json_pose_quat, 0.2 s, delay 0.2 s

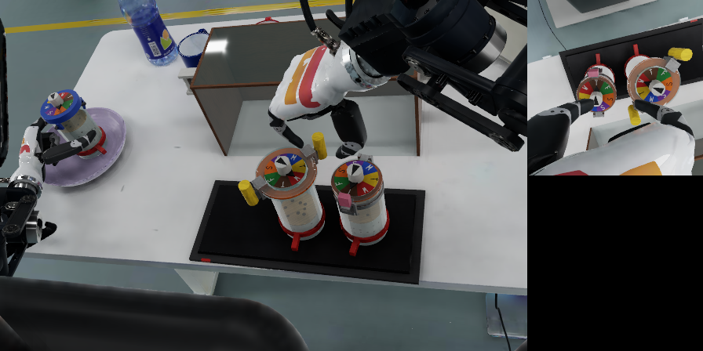R 367 -72 229, -2 5 -100, 24 97 5, 44, tips -7 99 205, -9 165 211, -16 119 145, -37 124 145, -55 128 144. L 535 460 69, 80 -55 -24, 56 83 -1, 88, tips -16 92 184, -16 204 187, 1 134 131, 21 141 129, 39 150 128. Camera -16 -215 715, 54 32 -77, 21 -95 -25
{"right": {"position": [0.367, -0.072, 0.229], "rotation": [0.013, -0.120, -0.992, -0.026], "gripper": 0.044, "thumb": [-0.007, 0.099, 0.205], "index": [-0.009, 0.165, 0.211], "middle": [-0.016, 0.119, 0.145], "ring": [-0.037, 0.124, 0.145], "little": [-0.055, 0.128, 0.144]}, "left": {"position": [0.535, 0.460, 0.069], "rotation": [0.587, 0.231, 0.754, -0.183], "gripper": 0.088, "thumb": [-0.016, 0.092, 0.184], "index": [-0.016, 0.204, 0.187], "middle": [0.001, 0.134, 0.131], "ring": [0.021, 0.141, 0.129], "little": [0.039, 0.150, 0.128]}}

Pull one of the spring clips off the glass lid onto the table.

{"right": {"position": [0.347, 0.006, 0.206], "rotation": [-0.058, 0.122, -0.991, -0.020], "gripper": 0.034, "thumb": [-0.008, 0.101, 0.205], "index": [-0.009, 0.163, 0.210]}, "left": {"position": [0.508, 0.479, 0.091], "rotation": [0.588, 0.231, 0.753, -0.182], "gripper": 0.095, "index": [-0.016, 0.203, 0.187]}}
